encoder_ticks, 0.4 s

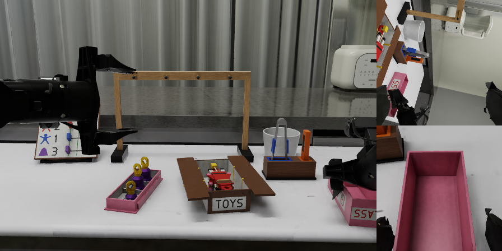R joints -16 100 -28 -18 -29 10, 362 -366 46, 77 -8 -64, -10 -100 1, 87. L joints -39 77 -22 3 -43 -101, 279 54 220, 75 -65 -13, 19 2 98, 87. Camera -271 -71 323, 97 5 -25, 5 -100 0
1866,3190,1732,1849,1718,2161,87,1605,2924,1801,2077,1559,903,87

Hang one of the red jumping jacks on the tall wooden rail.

1862,3104,1737,1781,1792,2232,88,1592,2945,1727,2104,1690,929,83
